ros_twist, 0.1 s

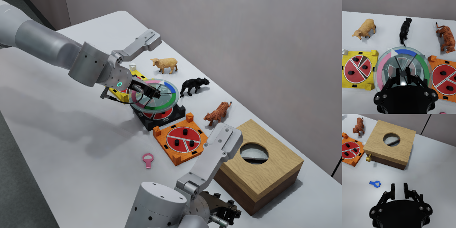R 474 -301 153, 68 19 -70, 35 -93 9, 21. L 581 96 87, 69 13 -71, 18 -98 0, 14. Camera 203 -529 717, 41 58 -70, 82 -57 0

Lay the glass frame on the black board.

right_twist: {linear: {x: 0.004, y: 0.004, z: 0.006}, angular: {x: -0.06, y: -0.04, z: 0.04}}
right_gripper: {position: 0.022}
left_twist: {linear: {x: 0.024, y: 0.020, z: -0.020}, angular: {x: 0.01, y: -0.01, z: 0.24}}
left_gripper: {position: 0.000}
